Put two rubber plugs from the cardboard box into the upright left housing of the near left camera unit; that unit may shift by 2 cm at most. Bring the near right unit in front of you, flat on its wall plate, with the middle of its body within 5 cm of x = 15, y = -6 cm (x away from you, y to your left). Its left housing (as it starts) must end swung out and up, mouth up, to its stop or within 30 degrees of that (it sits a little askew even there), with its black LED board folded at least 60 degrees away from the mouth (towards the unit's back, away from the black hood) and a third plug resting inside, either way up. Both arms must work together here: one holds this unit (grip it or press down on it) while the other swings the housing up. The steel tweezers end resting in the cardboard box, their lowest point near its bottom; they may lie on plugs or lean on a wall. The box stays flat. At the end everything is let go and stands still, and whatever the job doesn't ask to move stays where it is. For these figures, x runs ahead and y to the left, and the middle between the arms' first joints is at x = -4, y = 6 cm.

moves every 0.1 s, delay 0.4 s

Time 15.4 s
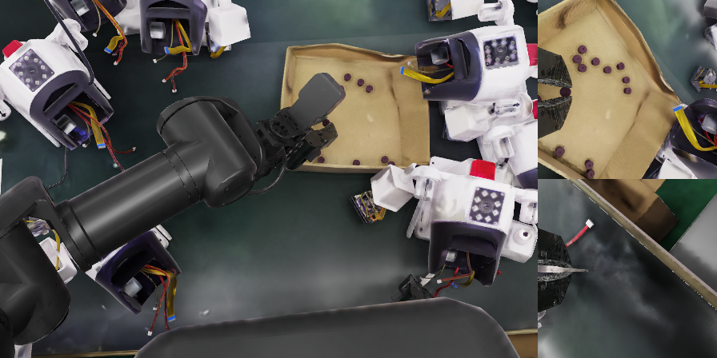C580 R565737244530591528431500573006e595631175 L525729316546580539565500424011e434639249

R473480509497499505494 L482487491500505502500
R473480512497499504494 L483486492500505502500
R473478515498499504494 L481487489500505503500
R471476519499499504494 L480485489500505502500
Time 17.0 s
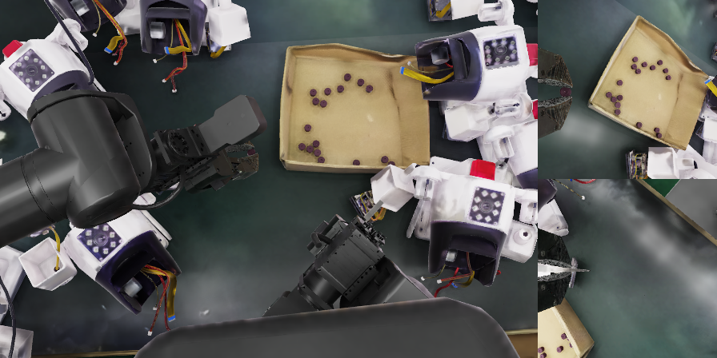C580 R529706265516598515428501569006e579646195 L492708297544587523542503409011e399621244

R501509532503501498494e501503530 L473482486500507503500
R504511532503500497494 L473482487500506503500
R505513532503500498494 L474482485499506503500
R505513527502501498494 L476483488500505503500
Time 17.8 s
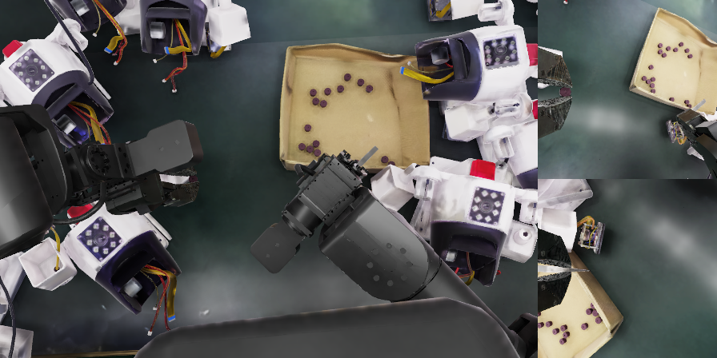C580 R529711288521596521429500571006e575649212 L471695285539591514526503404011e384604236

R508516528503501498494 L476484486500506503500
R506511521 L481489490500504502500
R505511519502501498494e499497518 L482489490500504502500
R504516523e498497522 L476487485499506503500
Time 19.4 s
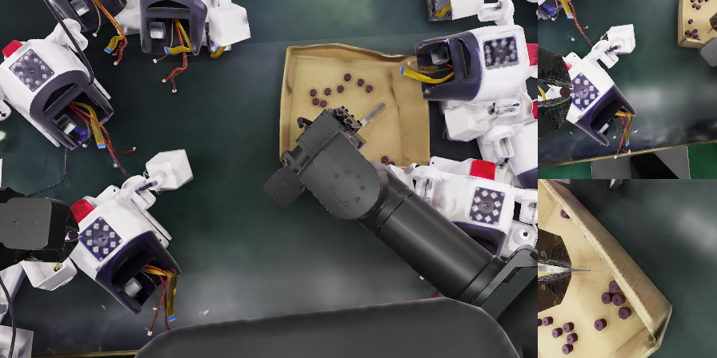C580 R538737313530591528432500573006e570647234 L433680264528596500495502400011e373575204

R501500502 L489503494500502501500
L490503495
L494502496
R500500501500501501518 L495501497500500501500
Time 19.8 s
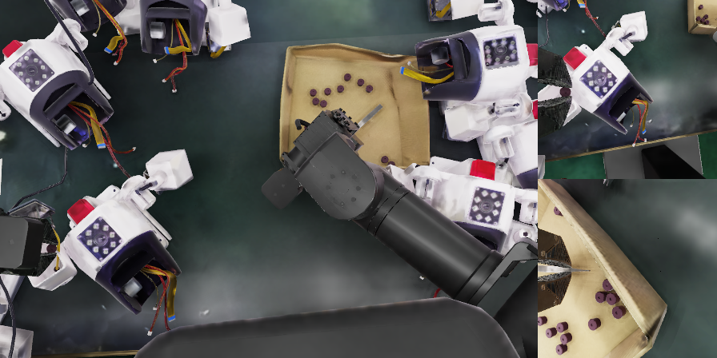C580 R537739313530591528432500573006e571647236 L427681260526597498491500400011e373569200

R500500501500501500518e504497507 L495501498500501501500
R500500500500500500516e505497508 L496502497
R501499502500499499507 L495502497499501500500
L494502497
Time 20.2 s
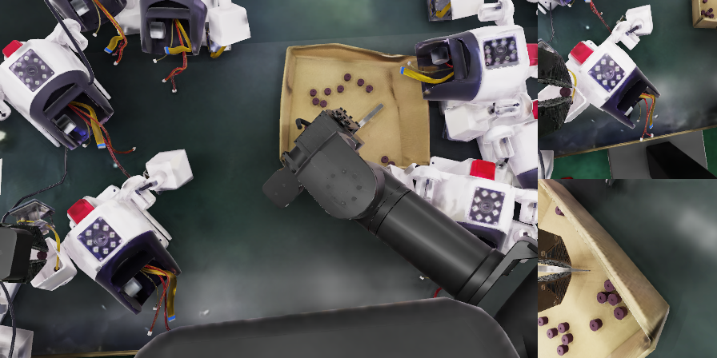C580 R537739314530591528432500573007e571647236 L423682258525597498489500401011e374567199

L495501499
L498501499
hold
hold
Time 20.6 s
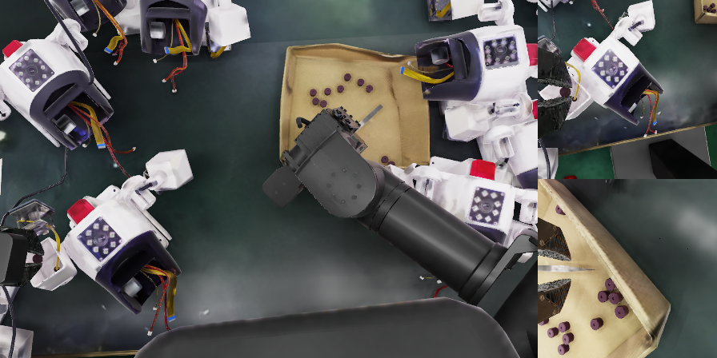C580 R537739314530591528432500573023e572646238 L422683257524597497488500401011e374567198

hold
hold
hold
hold
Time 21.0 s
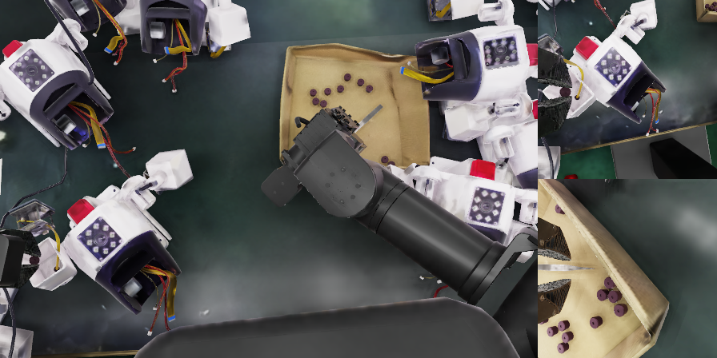C580 R537738314530591527432500573023e572646238 L421683256524597496488499401011e374566198

R500494499 L499504501500501500500
R500488499 L499507502
R499479500 L499512502500501500500
R500474500500501502500 L499514503
R501472500500503504500 L500513502500501500500
R502472499499504505500 L500511501
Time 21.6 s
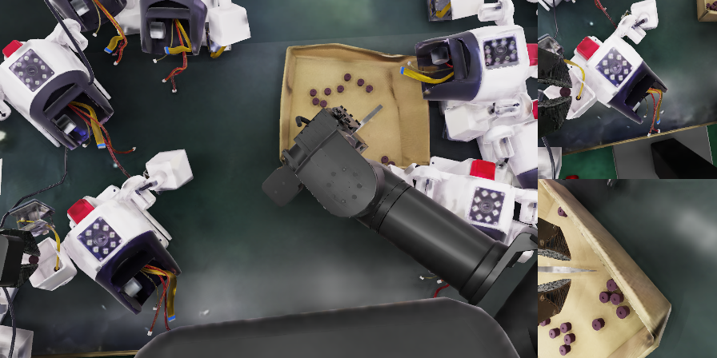C580 R537737314530591527432501574023e573646238 L420684257524597497487500401011e374567198

R503473497499505506508e518495501 L501507500
R503473498499506507508e518495500 L501503500
R506470497498509509514 L501500501500501500514
R507466496498513512510 L501500500500501500508
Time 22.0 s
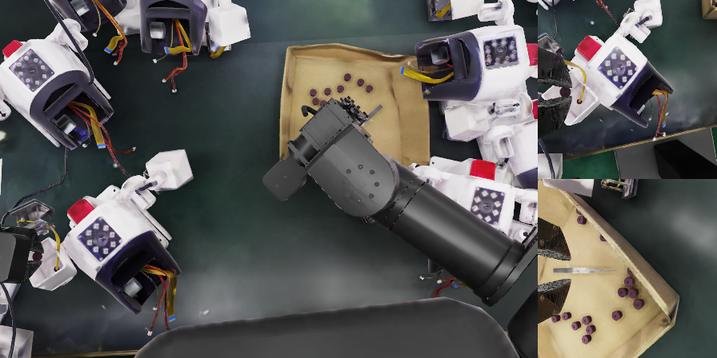C580 R538727313528593525435499576023e578645238 L420688258523597497486500401011e373570201

R509466494498514513515 L501500501500500500505
R509467493497513513510 L501500501
R512470491497513513514 L501493501
R515472490497513513510 L501486500
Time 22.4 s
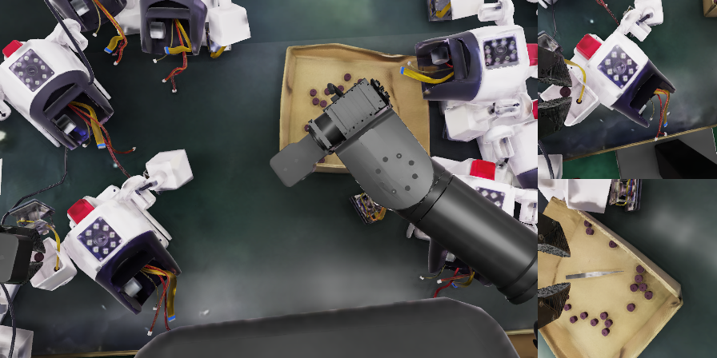C580 R539716311520596519444495583034e584643236 L420690258523597496485500401016e373571201

R518477486497513513515e527490486 L510480508
R520479486497514513511e529488485 L521478515500499499500
R523483486497513511514 L530487521
R522486486498512510509 L530497521501499499500
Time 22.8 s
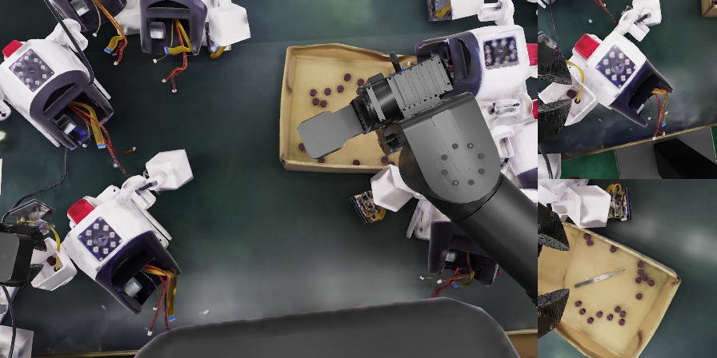C580 R543703308504599512463490592049e591642232 L420688257524597496485500401019e373571202

R521490484498510509511 L533502519
R520492484498510509508e525484478 L533503519501499499500
R520493485498510508510e525482480 L533503520
R522493486498508507507 L533503520501499498500
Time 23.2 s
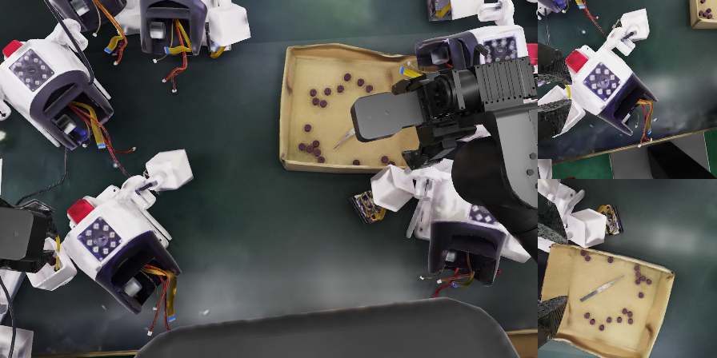C580 R550695302488599508483490598064e601638225 L428683263524597496487499401019e373574205

R513497491499505504505 L522501513
R512498491499505504507 L520502514
R512495489498506506505e510490481 L525503518500499500500
R510497492499505504500e510490487 L520501513
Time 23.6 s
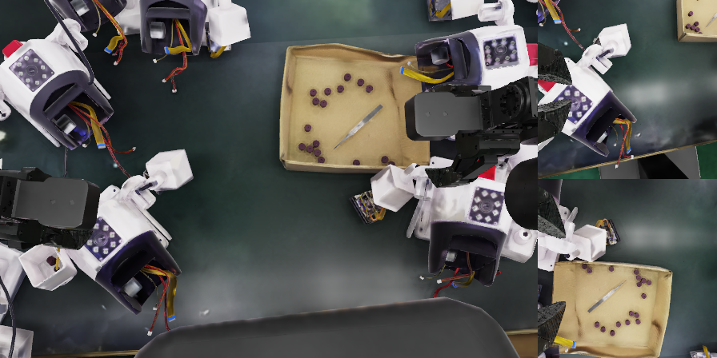C580 R558691296475597507498492600075e609633216 L440684270525597497489500401019e373585215

R512497492499505504506 L520501514500499499505
R513496489499506506505 L524503518500498500505e515529522
R511497493499505504500 L520502513e512523515
R509498491499505504507 L521504510500499498500
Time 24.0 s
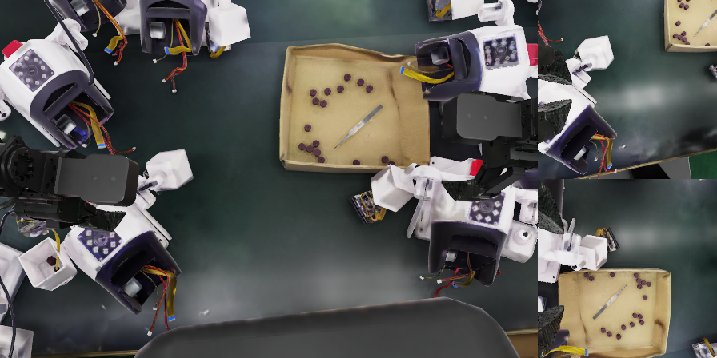C580 R562690293469595507507495600081e612630209 L450685275526596497490500400019e376594224

R511496490499506506505 L525505516
R510498492499505504500 L521502513
R508499493499504503505e502495488 L521504513500499499500
R507498493499504504500e501495488 L524507517
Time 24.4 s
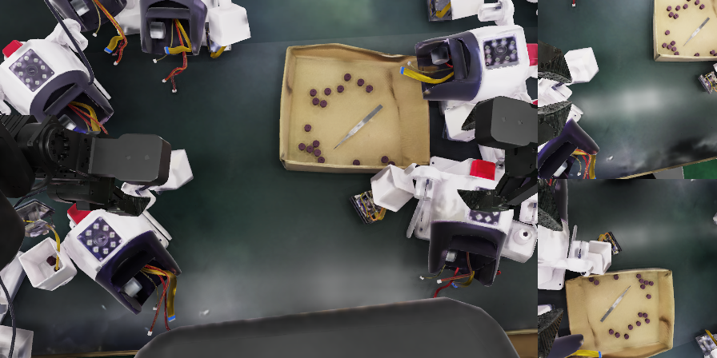C580 R567688289463592508515497599087e614628203 L459687281527596498492500400023e382603232

R507498495500503502500 L521506513500499500500
R503499498 L521507513500498500500
L525510516
L523509513500499499500
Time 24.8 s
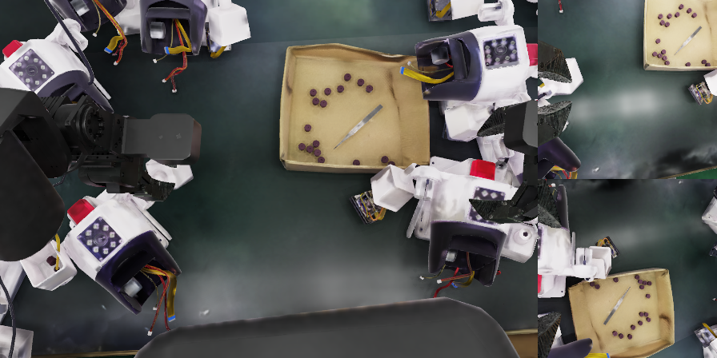C580 R570687286458590509520500598092e613627198 L467688287528596499493500400023e387609239

L521511514500499499505
L523515516499498499505
L523513514
L522515514500499500500
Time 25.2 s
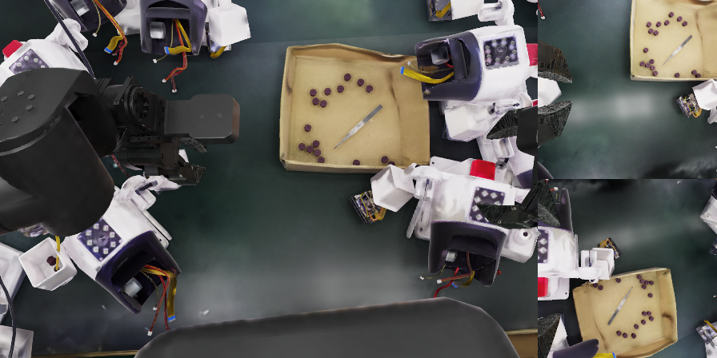C580 R572687285457590510523500597094e613627196 L477691292529596499495501400023e396615247

L523519515501498500500
L517515509
L517517508499499499500
L520521513
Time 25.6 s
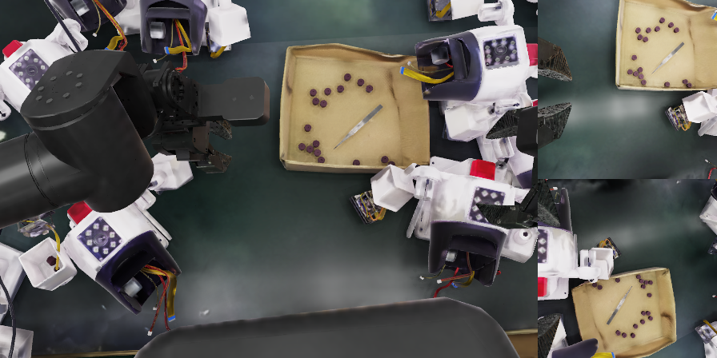C580 R571687285457590510522500597094e613627196 L486697298530595499497500400027e404619252

L514516508
L513516508500499500500e518511501
L517521512
L521524509499498499500
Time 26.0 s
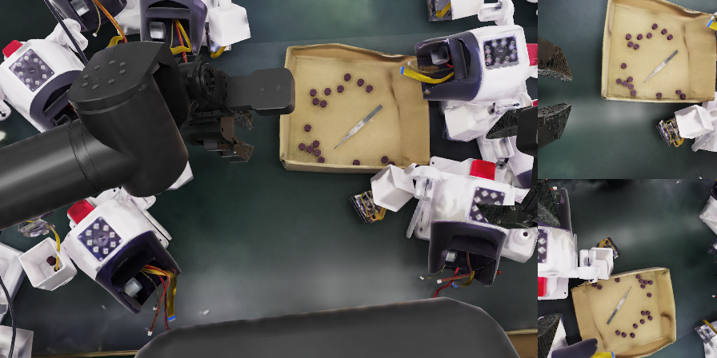C580 R571687285457590510522500597094e613627196 L494703303531595500499500400027e412624255

Re504497502 L518523511
Re504497502 L518523511499498499505
L518522511500498499505
L516521510
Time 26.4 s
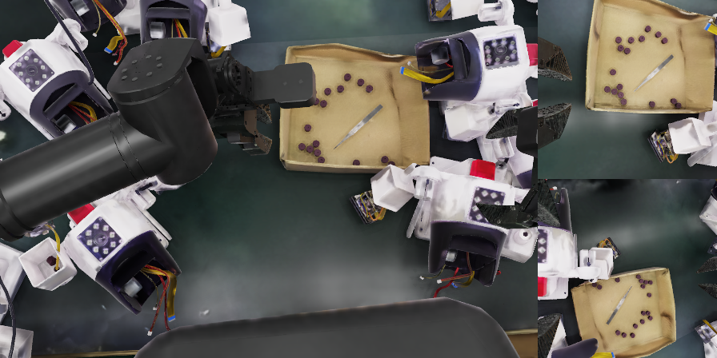C580 R571687286457590510522500597094e613627196 L501711307532595501500501400027e421628256

L514518508
L508511506
L506510504
L507510505500499500500
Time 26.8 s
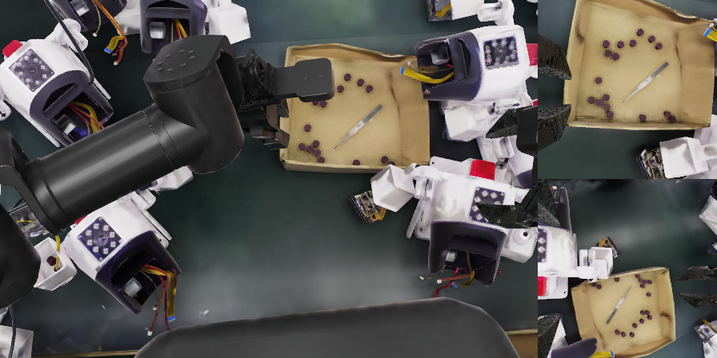C580 R571687286457590510522500597094e614626196 L508720312533594501503501400031e430631258

L507509505
L506508504
L503504502
L502503502
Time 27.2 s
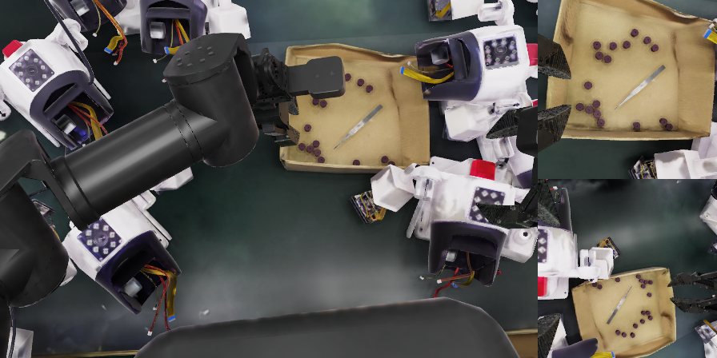C580 R571687286457590510522500597094e614626196 L512725314533594502503500400031e437632258

L503503503
L504504503
L504503503
L503504503500499499500
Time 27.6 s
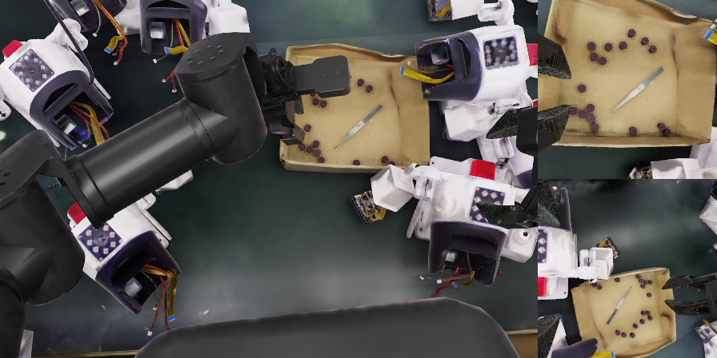C580 R571687286457590510522500597094e614626196 L514727315533594502504500400031e441632259

L503504503
L501502501e502496504
Le500496505
L498499502
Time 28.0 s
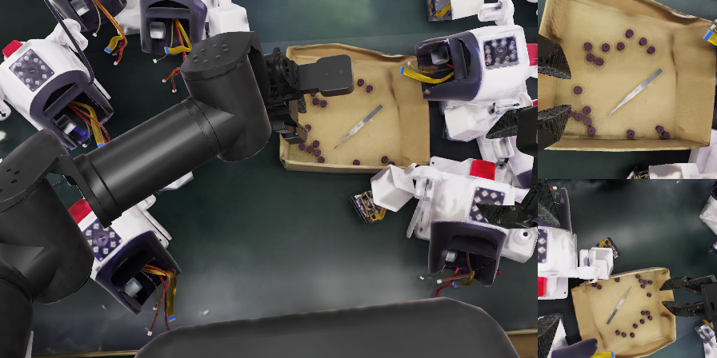C580 R571687286457590510522500597094e614626196 L516729317534594502504500400031e443632259

L497500501
L498500500
hold
hold
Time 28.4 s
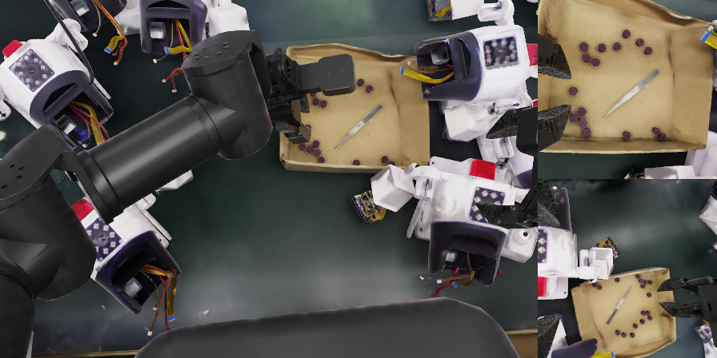C580 R571687286457590510522500597094e614626196 L517729317535594502505500400031e444631260

hold
hold
hold
hold
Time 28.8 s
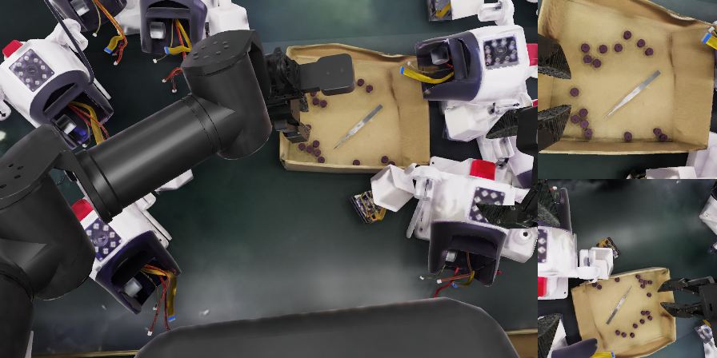C580 R571687286457590510522500597094e614626196 L516729317534594502505500400031e444631260

R497505500 L501505501
R495509499 L502510501
R490521498499500500487 L504518500499500500496
R486530498499501501487 L506523499
R489521498499501501489 L503516498
R490518499500500500490 L502511498
R490519502500500500494 L502510500
R489520499 L502510499
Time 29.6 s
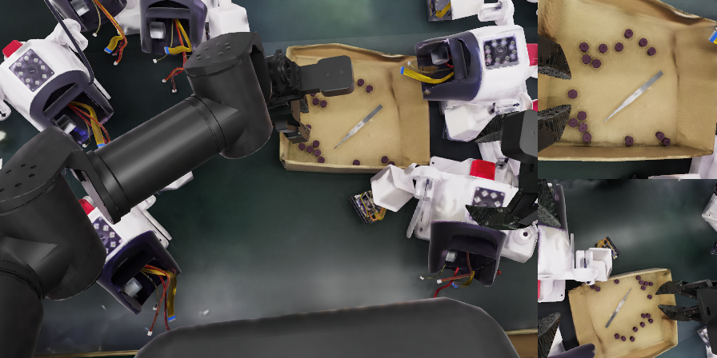C580 R568693285457590510523500597089e613627196 L517734318534594502505500400030e447631260

R492516502 L501508498
R494513502 L502505498
R495511502 L501504498
R496509502 L502503499
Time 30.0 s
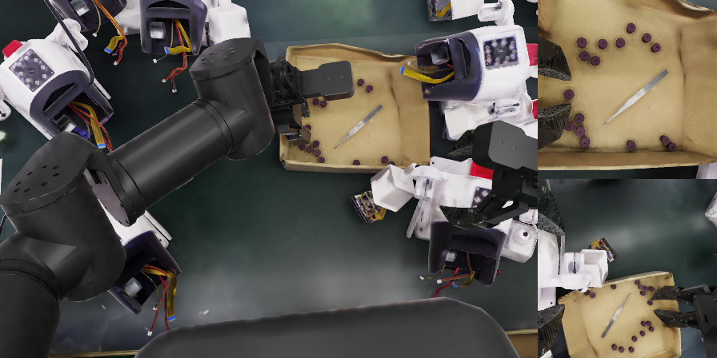C580 R564701285457590509523501597078e610630197 L518739318534594501505499400028e452632260

R496507502 L502503499
R497506502 L502502499
R498506502 Le500496504
R498506501 L502500499e500496504
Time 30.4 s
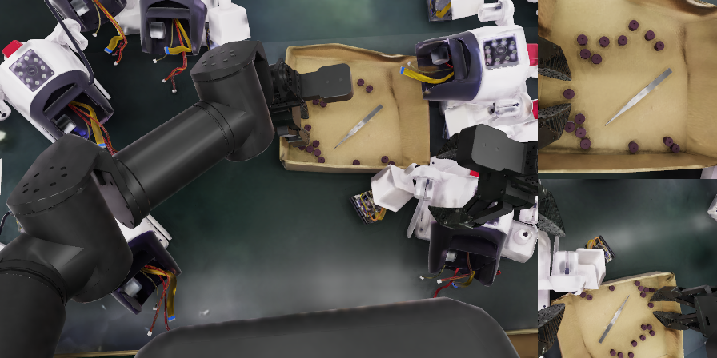C580 R562706285457590509523501597077e609631198 L517741317534594501505499400028e453632259

R498505501
R498504501
R499503502501500500461 L501501498500500500479
R499502501501500500461 L500500499500500500479
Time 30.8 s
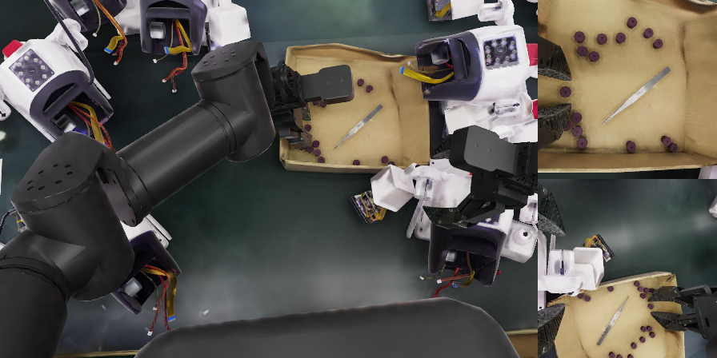C580 R560708285457590509523501597077e608632198 L518741317535594501506499400028e454631260

R500501500500500500468 L500500499500500500484
R500501499499500500486 L499501499500500501495
R500501499499500500487
R500501499499500500487
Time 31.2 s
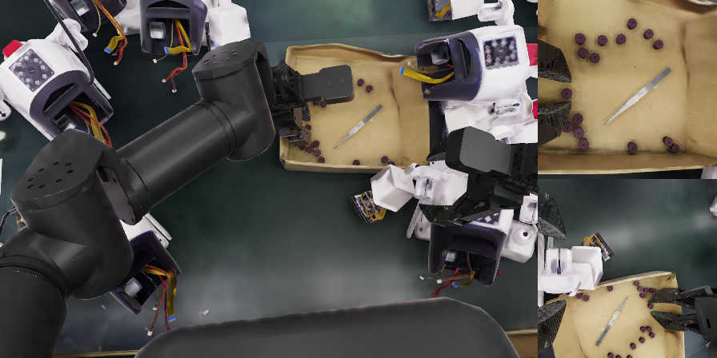C580 R560709286457590510523500597061e607633198 L518741317534594501505500400018e454631260

R500501499500500500487
L499501499499500500505
hold
hold
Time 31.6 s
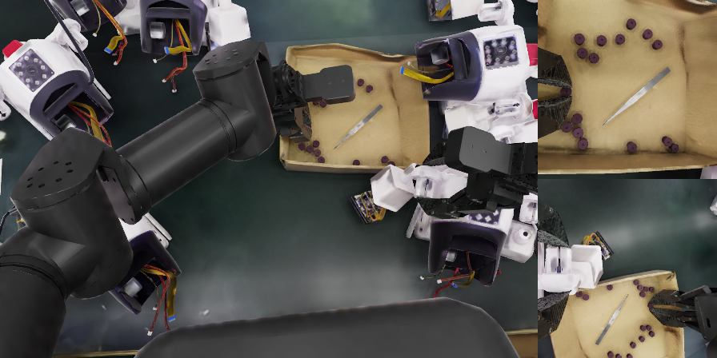C580 R560709286457590510523500597052e607633199 L518741317534594502505500400011e454631260

hold
hold
hold
hold
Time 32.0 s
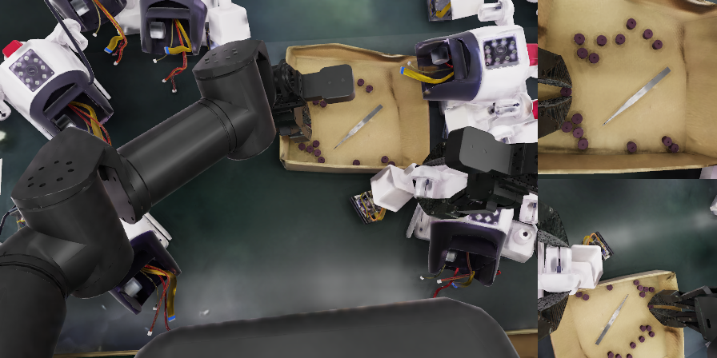C580 R560709286457590510523500597052e607633198 L518741317534594501505499400011e454631260

hold
L499494499
L499488499
L500481500
L501477500
R500498493 L500476500
R501496487 L500476500
R499496476 L496478497501501499500
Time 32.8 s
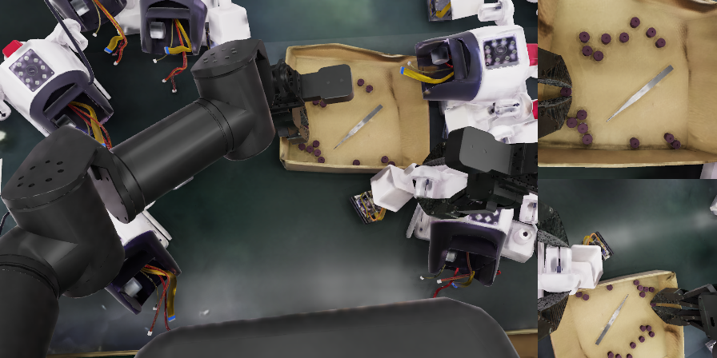C580 R560709286457590510523500597052e607633198 L517739316533594500505498400011e451631261

R497497470 L491479493
R492500466 L489480491501501500500
R488503466 L489479490
R483504467496501501490 L489479489501502499500
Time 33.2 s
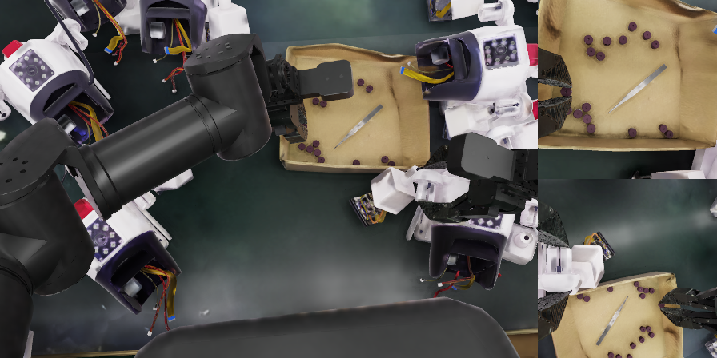C580 R560708284457590511523499597052e607632195 L515731314533594500505498400011e443630261

R479505468496501501490 L487479489
R474504474497500501490 L487478489501502500500
R470502480 L487478488
R468499490 L486477487
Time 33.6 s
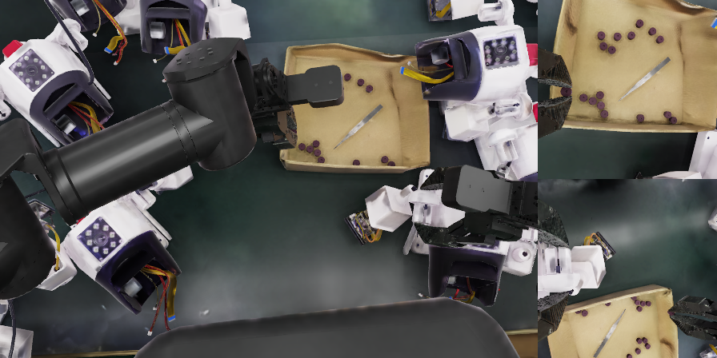C580 R557706275457590513523497597053e607629187 L510724310532595500504499400011e433629260

R464498493 L484477486501502500500
R463497498 L485476486
R464496502 L484476486
R463495505 L482474484501502500500
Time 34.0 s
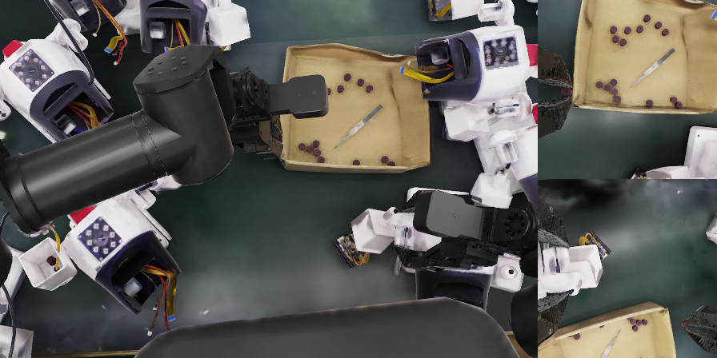C580 R549708267459590511524499597053e604630183 L503717304531595500502499400011e423627258

R464495508 L481473484
R477496507 L490482492
R478496508 L490483492501501500500
R476497509 L485478487501502500500
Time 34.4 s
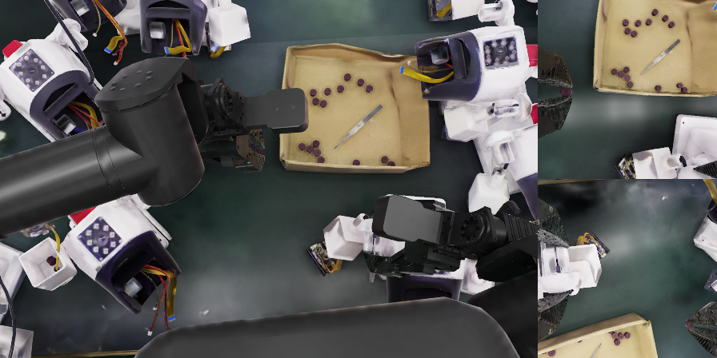C580 R537709266458590509524501597053e599634186 L496709297530595499500499400011e413624255

R478496508 L488481492
R478495509 L486482491501501500500
R477497511 L482479486501502500500
R477496511 L485481490
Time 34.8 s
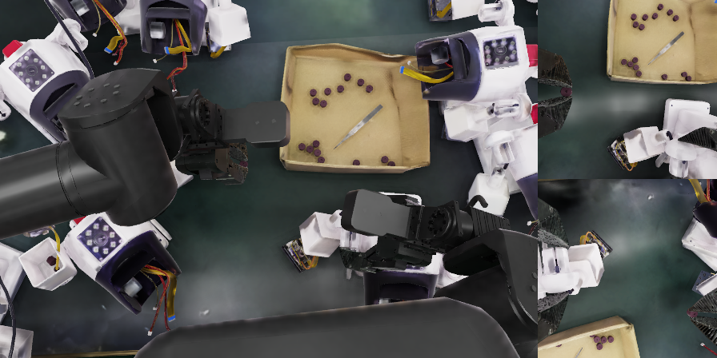C580 R528709267458590509524501597053e594639191 L489702291530596499498499400011e406620253

R482495509 L484483491
R486497508 L478481487501502500500
R487496508 L479483488
R492496506 L479485488501502501500
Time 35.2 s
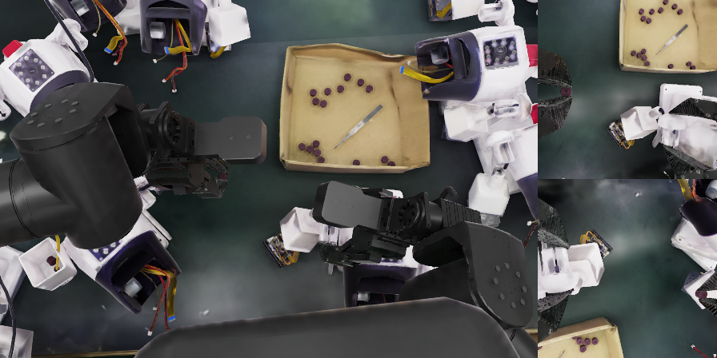C580 R520709270457590509523501597053e589643195 L482695286529596498496499400011e398615249

R496497504 L475485486
R498497504 L482489491
R498497504501500500521 L481490491501501500500
R498497504501500500521 L476490487501502500500
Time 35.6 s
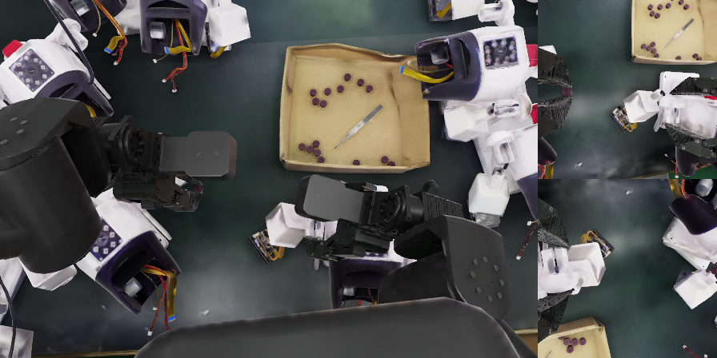C580 R515708272457590509523501597053e586645198 L473690280528596498495499400011e390610243

R499497503501500500518 L481492492
R500499501500500500508 L481494492501502500500
L476493489
R503494500 L467495487500501501500
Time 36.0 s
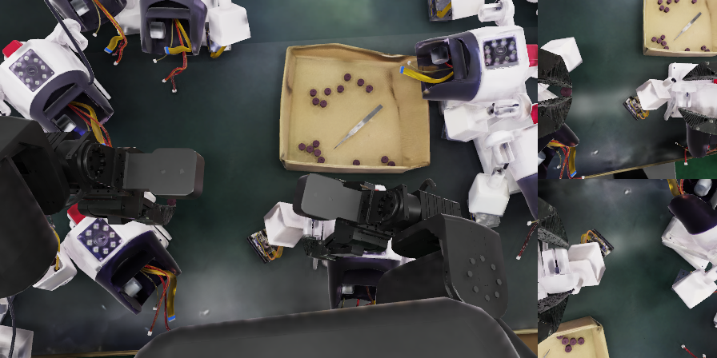C580 R515708272457590509523501597060e585645199 L464686275527596497493499400011e383603236

R506489499e510497503 L468495488500502501500
R512478499501498500500e517494506 L470496489
R516471498501497500500 L472498489
R514477500 L480499493501500501500
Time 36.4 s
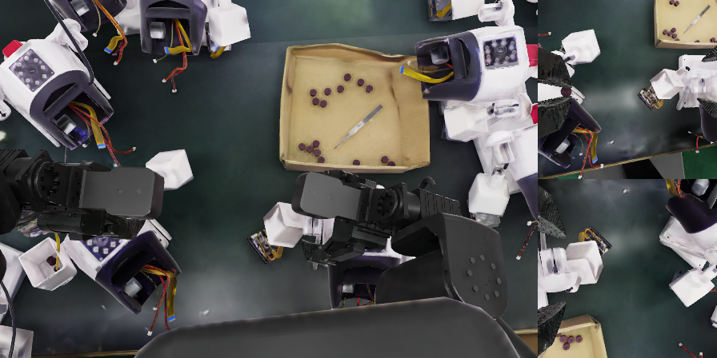C580 R514707272457590509523501597073e586645199 L454684270526596497491499400011e377594225

R513484502501491499500 L479499493501501501500
R514487503501484498500 L476498490
R516490508502482498500 L469498489500501501500
R513493508502483498500 L469498489
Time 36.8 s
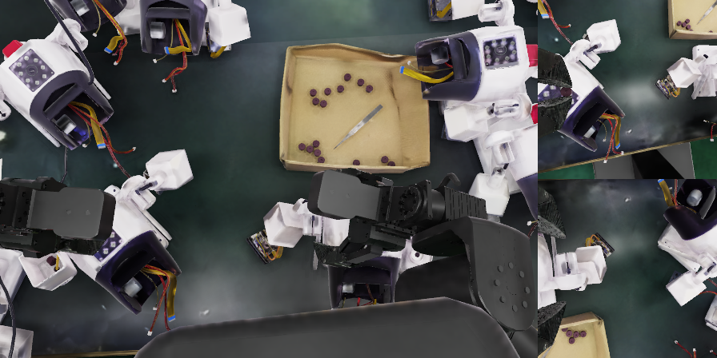C580 R518699271456589509521501598073e591643201 L443683266525597497490499401011e373584214

R514497508502484498500 L469498489500501501500
R512498507501484498500 L468498489501502501500
R512499507501484497500 L475499492e503477490
R510499508502484498500e517488524 L481499494e503482495
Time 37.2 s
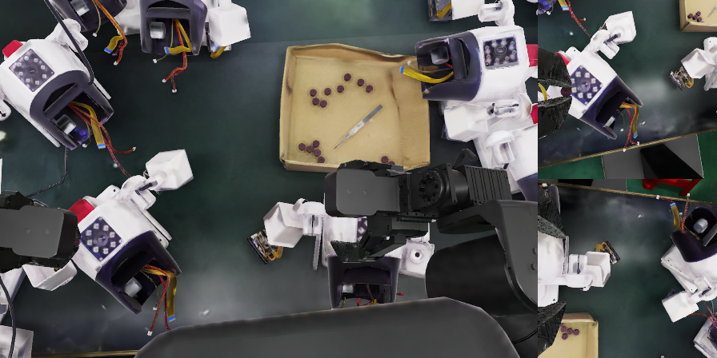C580 R522694272456590500499500600073e599640207 L433683262525597496488499401011e373575206

R510500507502485498495e516486524 L491499496
R512500508502485498495 L497499500
R510500507501485498495 L502499502
R510501507501486498500 L502499502
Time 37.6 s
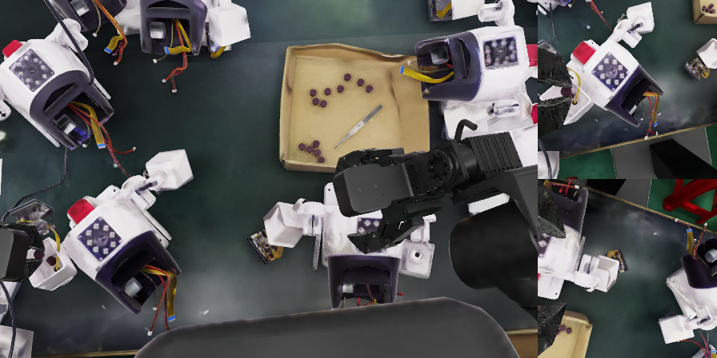C580 R525692273458590490476499597073e605636214 L422682258524597497486500401011e374567199

R508500507501485498500 L502499502
R509500507501485498500e508487524 L502498502
R509500507501486499500e508486524 L501499502
R511500508502486498500 L502499501
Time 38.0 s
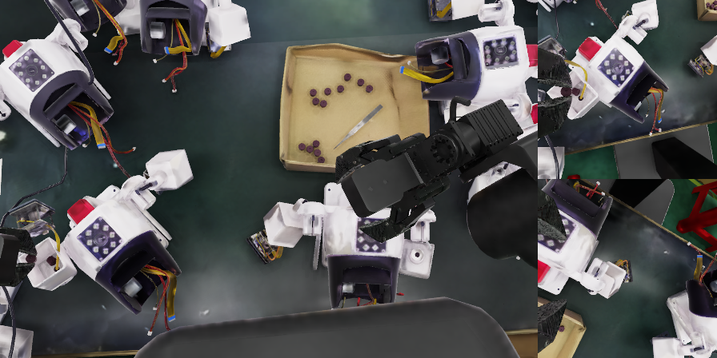C580 R528692275462591483455498589069e610632222 L420682257524597496486499401011e374565199

R509500507501486498500
R508500507501485498500
R507500508501485499495e501489523
R506499507501486499495e502487524
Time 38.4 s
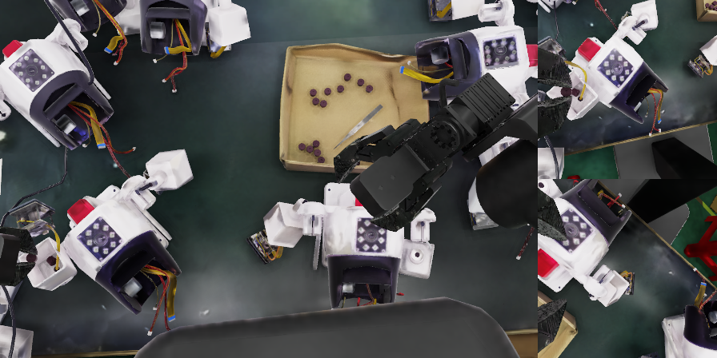C580 R531692276468592477437497577068e612628230 L420682257524597496486500401011e374565199

R510499509502486498495
R509499507501485498500
R508499507501485498500
R505499507501486499500e498489521
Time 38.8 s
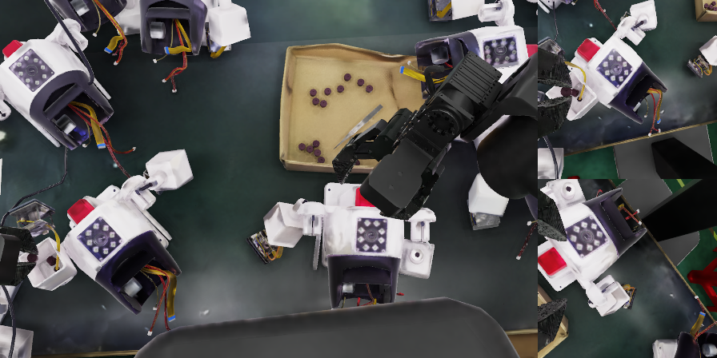C580 R533692278476592471420498560065e611625238 L420682257524597497486500401011e374565199

R503500505500491500500e501487518
R507499507501492499500
R507499506501490499500
R505500504501490499500
